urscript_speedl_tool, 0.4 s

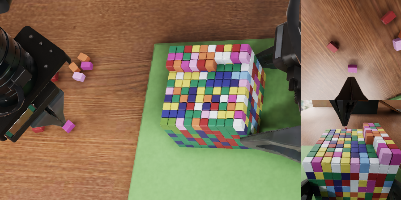R -151 670 336, -98 14 17, 17 0 99, 81. L -368 663 354, 0 100 -1, 68 0 74, 0. Camera 698, -33 83 44, 93 37 0

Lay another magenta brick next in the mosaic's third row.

speedl(in_tool([0.000, 0.000, 0.000, 0.00, 0.00, 0.00]), a=5) # right
rq_move(44) # right
speedl(in_tool([-0.002, 0.004, 0.021, 0.00, 0.02, 0.04]), a=5) # left
rq_move(180) # left
